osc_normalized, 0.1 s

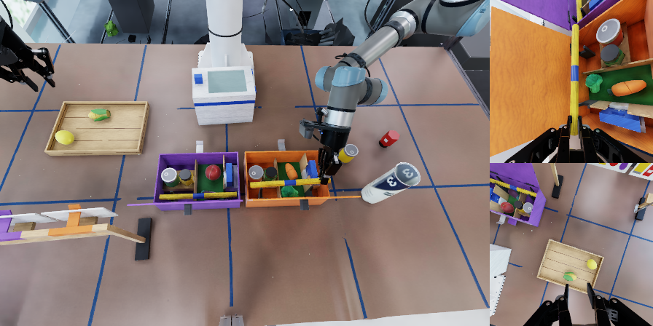R 349 -508 296, 1 0 -100, 32 -95 1, 40. L 611 287 145, 67 -11 -74, -73 9 -67, 17. Camera 850 -8 793, -43 7 -90, 7 100 5

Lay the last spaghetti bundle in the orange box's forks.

[0.000, 0.000, 0.000, 0.000, 0.000, 0.000, 0.08, 0.005, 0.000, -0.021, 0.000, 0.002, -0.006, 1.00]
